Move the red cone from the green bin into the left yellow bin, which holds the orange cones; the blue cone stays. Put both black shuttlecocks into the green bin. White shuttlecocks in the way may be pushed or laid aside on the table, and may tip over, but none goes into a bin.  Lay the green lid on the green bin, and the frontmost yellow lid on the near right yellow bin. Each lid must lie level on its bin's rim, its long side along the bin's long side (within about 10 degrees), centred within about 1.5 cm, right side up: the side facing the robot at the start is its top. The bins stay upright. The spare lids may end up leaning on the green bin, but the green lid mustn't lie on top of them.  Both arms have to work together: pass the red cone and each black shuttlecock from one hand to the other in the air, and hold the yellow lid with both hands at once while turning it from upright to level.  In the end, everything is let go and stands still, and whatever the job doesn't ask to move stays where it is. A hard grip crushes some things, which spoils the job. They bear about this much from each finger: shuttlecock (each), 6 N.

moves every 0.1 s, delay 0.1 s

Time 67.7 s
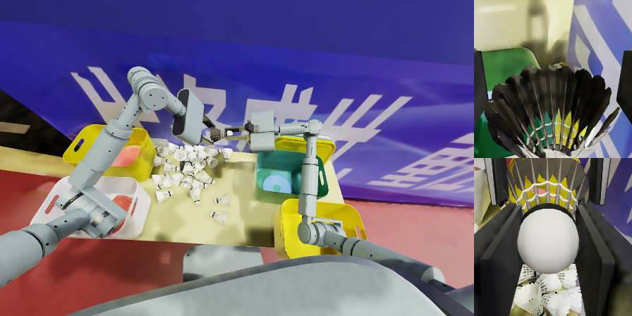C559 R503625349408537512502473596026e574639264 L482625352540588525504471595068e404609281 E489558

R621552480493509465500e575512500
R629545474492512463500e579507497
R614531473493512467500e569501496
R574516481495509478500e546498497
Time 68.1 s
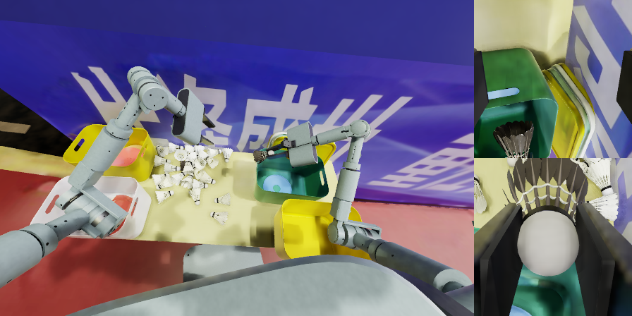C559 R554643338440578516506484599026e598643263 L482625352540588525504471595068e404609281 E489558

R529505493499504492500e519499499
R506501499
hold
hold
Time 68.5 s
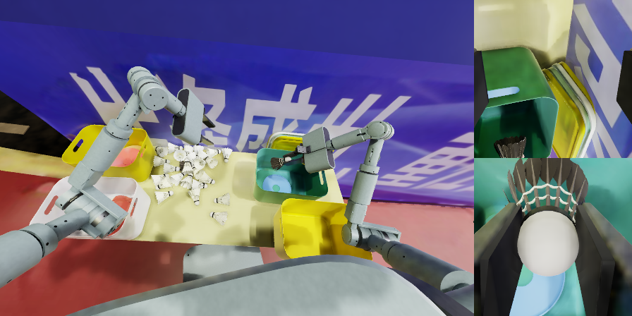C559 R561645336447583517508485599026e608643262 L482625352540588525504471595068e404609281 E489558

hold
R499512503499501498500e502500498
R497543509496503493500e509502490
R499579510494505486500e516504482
R506600504494505481500e519504476
R513597495496503482500e519503477
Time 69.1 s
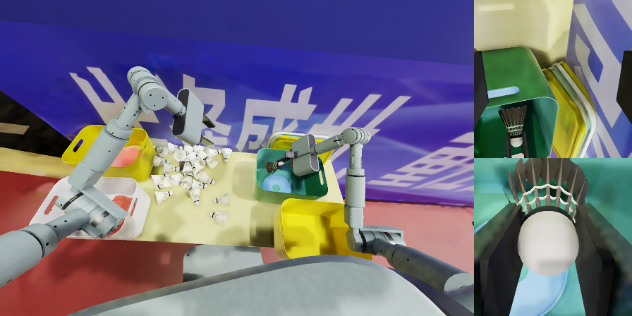C559 R560673341463592515512489599026e611643257 L482625352540588525504471595068e404609281 E489558

R512567491497501487500e513502484
R506528493498500494500e505501494
R501505499
hold
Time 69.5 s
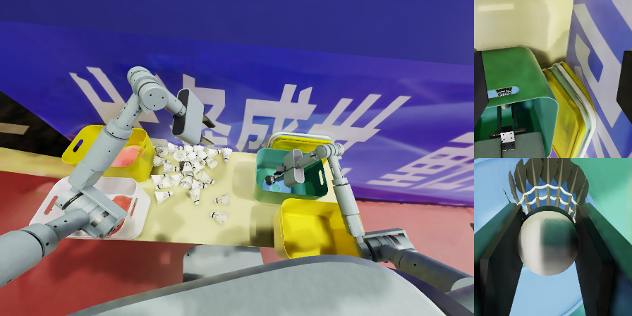C559 R563691338474596512512491599026e615644252 L482625352540588525504471595068e404609281 E489558

hold
hold
R500500500500500500525
R500500500500500500525
R500500500500500500511
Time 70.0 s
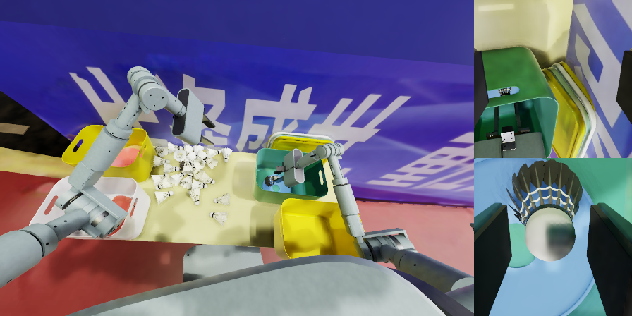C559 R563691338474596512512490599051e615644252 L482625352540588525504471595068e404609281 E489558

hold
hold
hold
R500499500
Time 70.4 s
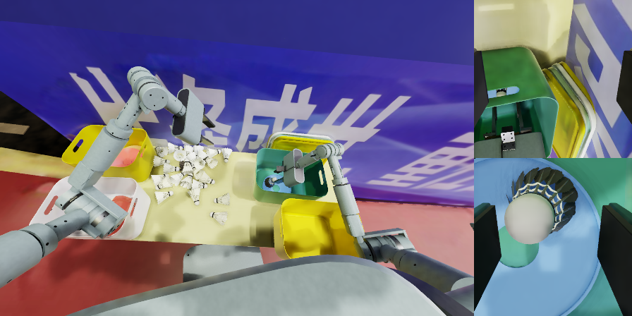C559 R564690338474596513512490599051e615644253 L482625352540588525504471595068e404609281 E489558

R500498500
R503490499
R505481498
R509470497
R511461496
R513454496
